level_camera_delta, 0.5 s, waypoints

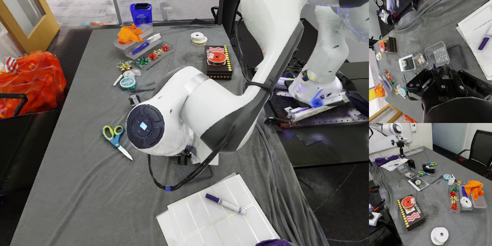R 21 534 335, 24 86 45, -9 48 -87, 34. Camera 679, 0 79 61, 100 0 0

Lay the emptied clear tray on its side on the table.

R525542488461479441501
